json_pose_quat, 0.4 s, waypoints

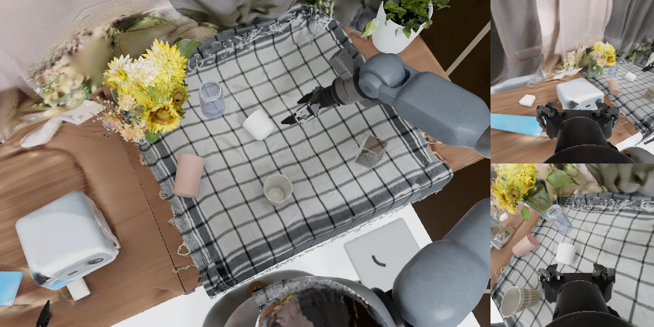R 515 -262 91, 29 55 -79, 50 -78 -36, 95. L 295 456 261, 75 -31 -58, -37 -93 3, 103. Camera 113 48 1184, 28 -12 -95, -40 -92 0
{"right": {"position": [0.515, -0.262, 0.091], "rotation": [0.248, -0.920, -0.217, -0.213], "gripper": 0.095}, "left": {"position": [0.295, 0.456, 0.261], "rotation": [0.097, 0.875, -0.160, 0.446], "gripper": 0.103}}

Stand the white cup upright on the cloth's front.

{"right": {"position": [0.541, -0.194, 0.094], "rotation": [0.067, -0.981, -0.166, -0.074], "gripper": 0.094}, "left": {"rotation": [0.097, 0.875, -0.161, 0.446]}}
